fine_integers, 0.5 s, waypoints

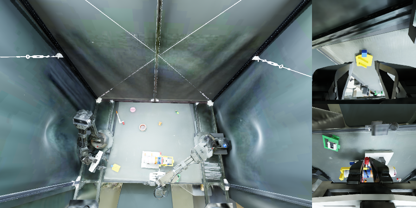R -246 -46 108, 13 3 -99, 5 100 4, 12. L -188 385 67, -17 -47 -87, 94 -35 0, 38. Camera -196 16 1252, 43 -2 -90, 1 -100 3
-24584,-4561,10825,815,30078,528,1187,-18799,38491,6729,22807,15829,-6078,3829

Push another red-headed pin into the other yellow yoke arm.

-24662,-4952,9438,663,29936,186,0,-18824,38492,6745,22816,15822,-6094,3890
